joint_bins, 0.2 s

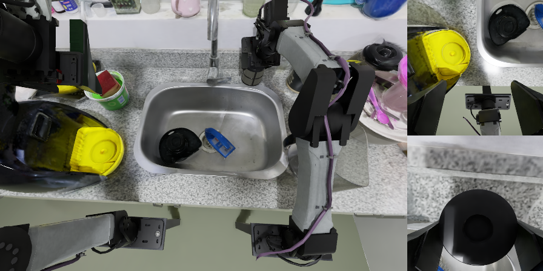R joints 6 143 131 -39 1 0, 605 -167 230, 62 6 -78, 9 -100 0, 84. L joints 10 85 111 -88 4 10, 271 273 470, 47 1 -88, -1 -100 -2, 87. Camera 55 3 715, 43 4 -90, 5 -100 -2

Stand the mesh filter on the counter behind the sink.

128 127 127 129 128 127 205 128 128 128 128 128 128 255
